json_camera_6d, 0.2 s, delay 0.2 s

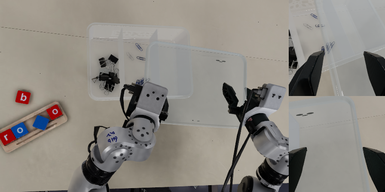R 242 -19 663, -19 -72 67, 90 15 42, 71. L 19 -3 603, 20 -58 79, 94 33 0, 52. Camera 700, 25 -11 -96
{"right": {"position": [0.242, -0.019, 0.663], "rotation": [0.403, -0.674, -0.618, 0.896, 0.153, 0.417], "gripper": 0.071}, "left": {"position": [0.019, -0.003, 0.603], "rotation": [0.264, -0.745, -0.613, 0.944, 0.331, 0.005], "gripper": 0.052}}

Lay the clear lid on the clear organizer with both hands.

{"right": {"position": [0.154, -0.078, 0.647], "rotation": [0.374, -0.705, -0.603, 0.891, 0.091, 0.446], "gripper": 0.070}, "left": {"position": [-0.055, -0.045, 0.577], "rotation": [0.210, -0.756, -0.620, 0.960, 0.278, -0.014], "gripper": 0.050}}
